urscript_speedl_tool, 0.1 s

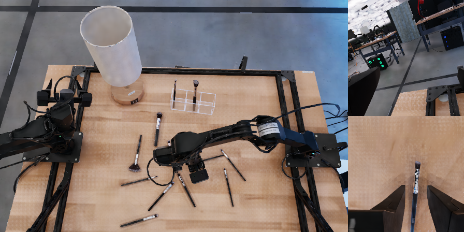R 95 1007 278, 23 97 7, -27 0 96, 21. L -393 833 522, -21 1 98, 90 39 19, 80. Camera 1025, 1 91 42, 100 -1 0

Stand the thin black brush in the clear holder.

speedl(in_tool([0.005, -0.001, 0.014, 0.00, 0.00, 0.00]), a=5) # right
rq_move(198) # right
speedl(in_tool([0.000, 0.000, 0.000, 0.00, 0.00, 0.00]), a=5) # left
rq_move(0) # left
